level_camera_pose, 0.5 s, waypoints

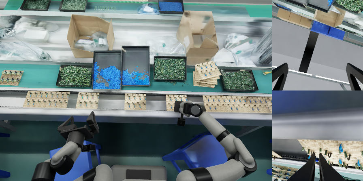R 313 1044 436, 26 88 40, -96 18 23, 6. L -203 683 240, -1 37 93, -95 30 -13, 89. Camera 1064, 1 88 47, 100 -2 0
R578761359526588540404518523006 L449671310499537593405530487089

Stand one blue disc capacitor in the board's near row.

R578761359525588540404517523001
